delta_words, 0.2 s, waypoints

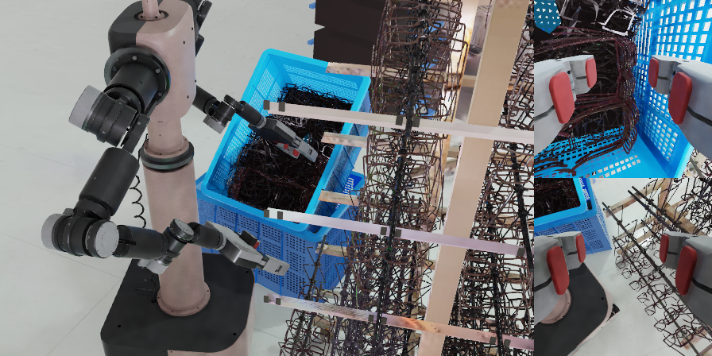R 7 1147 1276, 49 69 54, 67 11 -74, 105. L 146 1199 1906, 63 71 32, 65 -26 -71, 75. Camera 1821, 0 56 83, 100 0 0

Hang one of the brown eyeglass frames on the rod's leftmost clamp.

R left 1 down 1 tipaway 0 close 1 L right 3 up 3 away 2 tipright 1 open 1
